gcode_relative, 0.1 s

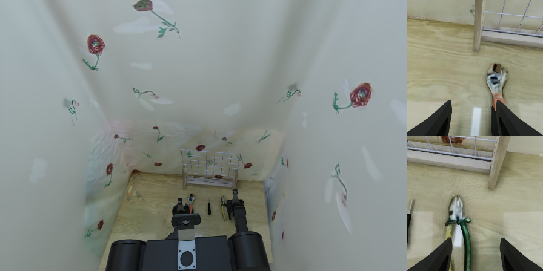R 372 -251 138, 64 1 -77, 1 -100 0, 48. L 370 74 133, 81 2 -58, 2 -100 0, 44. Camera -113 -55 1347, 66 -2 -75, -4 -100 -1

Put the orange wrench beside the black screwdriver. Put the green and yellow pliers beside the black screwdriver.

M2
